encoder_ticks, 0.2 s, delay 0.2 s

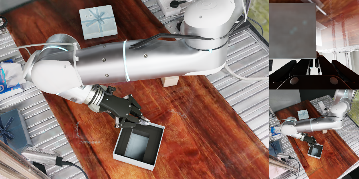R joints -144 75 109 67 91 -46 26, 423 277 75, -62 60 -50, -70 -72 0, 3. Camera 630 549 998, -23 -39 -89, -89 46 2
413,2904,3283,2812,3084,1522,2343,3

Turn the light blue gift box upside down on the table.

519,2842,3172,2887,3042,1538,2343,0
